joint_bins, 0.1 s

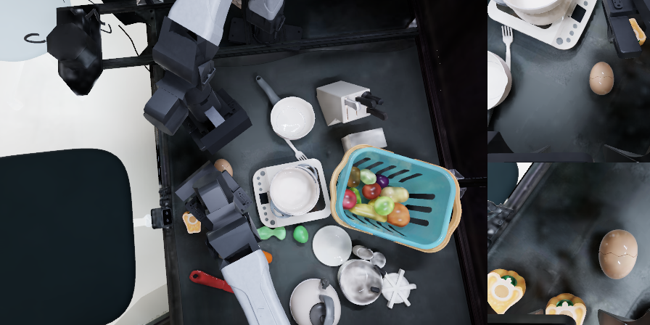R joints 9 131 106 -43 -6 -12, -169 3 29, -22 31 -92, 84 54 -2, 68. L joints -22 93 69 -58 -23 -67, -169 207 95, 22 -35 -91, -87 -49 -2, 66. Camera -119 31 704, 1 11 -99, 99 -14 0

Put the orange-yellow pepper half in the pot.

128 128 129 128 128 128 232 128 128 128 128 128 128 226
